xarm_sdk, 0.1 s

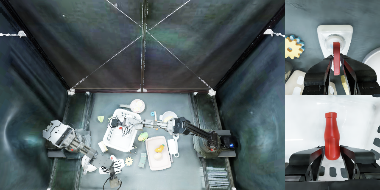R 103 104 35, 7 9 -99, 99 -16 5, 27. L -151 190 68, -2 3 -100, -29 96 3, 10. Camera -227 25 1247, 45 -2 -89, 0 -100 2
right.set_servo_cartesian([102.6, 103.9, 35.5, 177.0, -5.6, 81.2])
right.set_gripper_position(385)
left.set_servo_cartesian([-151.5, 189.9, 67.7, 178.1, -0.5, -162.9])
left.set_gripper_position(139)

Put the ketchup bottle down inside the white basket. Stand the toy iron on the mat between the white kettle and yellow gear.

right.set_servo_cartesian([103.3, 107.5, 26.6, 177.0, -7.0, 80.4])
right.set_gripper_position(0)
left.set_servo_cartesian([-153.5, 191.0, 67.4, 178.1, -0.4, -163.3])
left.set_gripper_position(0)
